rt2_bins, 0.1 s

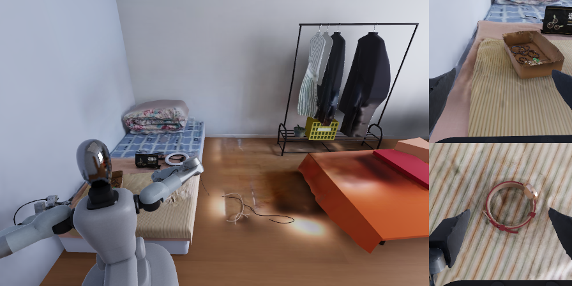R 528 -270 31, 47 3 -88, 5 -100 0, 77. L 424 342 248, 93 -23 -28, -24 -97 -2, 92. Camera -924 -256 1275, 82 -29 -49, -33 -94 0

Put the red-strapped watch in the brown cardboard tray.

0 130 128 124 128 128 128 38 128 128 128 128 128 128 0
